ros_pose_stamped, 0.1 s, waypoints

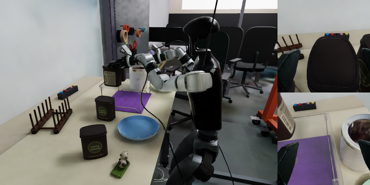R 355 -284 217, 93 4 -36, 0 -99 -11, 85. L 461 -46 257, 97 0 -23, 0 -100 -1, 85. Camera -10 859 506, 31 -87 -38, -94 -34 0
right_pose: {position: {x: 0.3545, y: -0.2842, z: 0.2172}, orientation: {x: -0.824, y: 0.030, z: -0.564, w: 0.046}}
right_gripper: {position: 0.0847}
left_pose: {position: {x: 0.4612, y: -0.0458, z: 0.2568}, orientation: {x: -0.784, y: 0.005, z: -0.621, w: 0.006}}
left_gripper: {position: 0.0846}

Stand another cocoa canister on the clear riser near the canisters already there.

right_pose: {position: {x: 0.3373, y: -0.3241, z: 0.1965}, orientation: {x: -0.842, y: 0.088, z: -0.528, w: 0.062}}
right_gripper: {position: 0.0852}
left_pose: {position: {x: 0.4631, y: -0.0190, z: 0.2770}, orientation: {x: -0.798, y: 0.002, z: -0.603, w: 0.008}}
left_gripper: {position: 0.0854}
